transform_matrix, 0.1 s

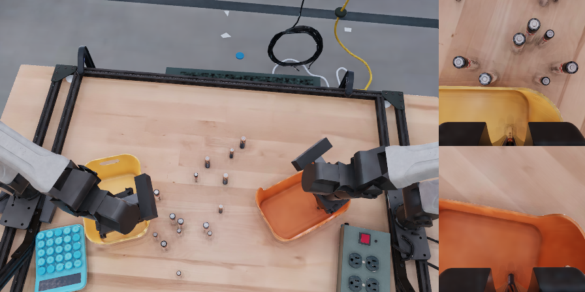R 10 -252 41, 25 22 -94, 67 -74 0, 7. L -77 226 41, 11 -31 -94, -95 -32 -1, 7. Camera -307 -7 967, 44 1 -90, 7 -100 2
right matrix: 0.695 0.674 0.253 0.010 0.635 -0.739 0.224 -0.252 0.338 0.005 -0.941 0.041; gripper: 0.007
left matrix: 0.298 -0.948 0.112 -0.077 -0.895 -0.318 -0.313 0.226 0.332 -0.007 -0.943 0.041; gripper: 0.007

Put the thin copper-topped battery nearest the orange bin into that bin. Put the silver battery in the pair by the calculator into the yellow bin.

right matrix: 0.697 0.673 0.248 0.010 0.637 -0.739 0.218 -0.252 0.330 0.006 -0.944 0.042; gripper: 0.038
left matrix: 0.298 -0.948 0.110 -0.077 -0.895 -0.318 -0.313 0.226 0.332 -0.006 -0.943 0.041; gripper: 0.034
